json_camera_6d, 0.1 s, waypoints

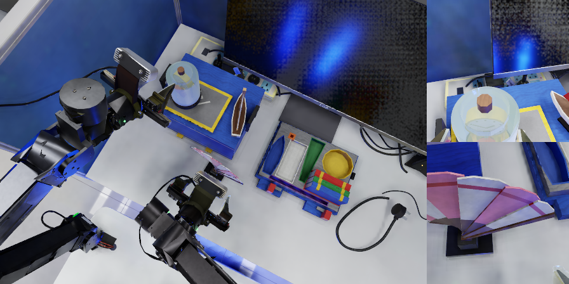R -6 121 713, 43 -44 79, 82 55 -14, 85. L -107 -125 576, 58 -59 56, 78 60 -18, 42. Camera 828, 0 -28 -96
{"right": {"position": [-0.006, 0.121, 0.713], "rotation": [0.370, -0.707, -0.603, 0.823, 0.551, -0.141], "gripper": 0.085}, "left": {"position": [-0.107, -0.125, 0.576], "rotation": [0.231, -0.538, -0.811, 0.781, 0.600, -0.175], "gripper": 0.042}}

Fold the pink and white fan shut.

{"right": {"position": [-0.019, 0.118, 0.714], "rotation": [0.342, -0.701, -0.625, 0.837, 0.530, -0.136], "gripper": 0.087}, "left": {"position": [-0.107, -0.125, 0.576], "rotation": [0.233, -0.538, -0.810, 0.780, 0.601, -0.174], "gripper": 0.042}}
